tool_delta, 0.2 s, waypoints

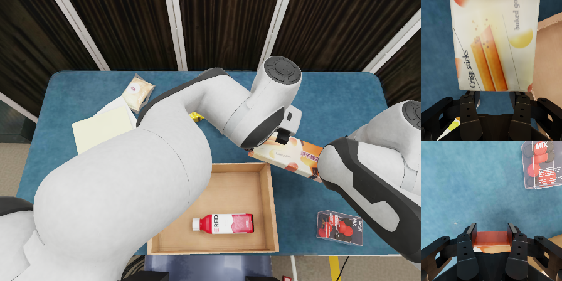R 355 691 185, 0 100 0, -36 0 -93, 44. L 128 691 275, -1 100 0, -37 -1 -93, 44. Camera 867, 1 93 36, 100 -1 0

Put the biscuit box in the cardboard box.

R457527490500500490501 L468556491500502490499
